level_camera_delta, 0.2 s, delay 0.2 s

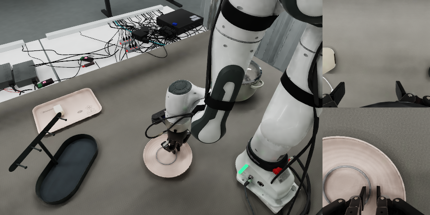R 57 758 476, 0 100 1, 84 -1 54, 22. L -808 354 243, 0 100 -8, 83 5 55, 89. Camera 779, 0 72 69, 100 1 0

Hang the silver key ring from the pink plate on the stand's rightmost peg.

R497499503499500500478
